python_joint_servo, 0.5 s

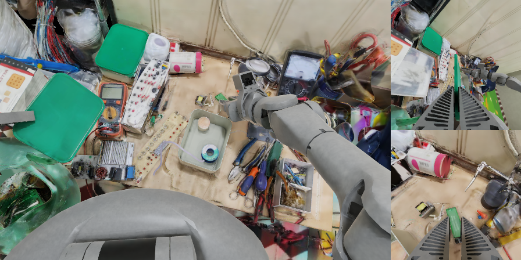R joints -6 -26 -77 -32 65 -17 9, 641 -258 24, 51 16 -84, 30 -95 0, 25. L joints 45 58 8 -85 -75 61 -37, 488 217 291, 34 -77 -53, -23 -62 75, 9. Camera 249 -76 835, 34 -9 -94, -6 -100 7
right.servo_j([-0.111, -0.461, -1.346, -0.558, 1.130, -0.301, 0.154])
right.gripper.move(0.025)
left.servo_j([0.788, 1.006, 0.144, -1.489, -1.302, 1.061, -0.639])
left.gripper.move(0.009)

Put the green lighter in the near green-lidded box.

right.servo_j([-0.123, -0.841, -1.268, -1.251, 1.276, -0.530, -0.131])
right.gripper.move(0.020)
left.gripper.move(0.000)
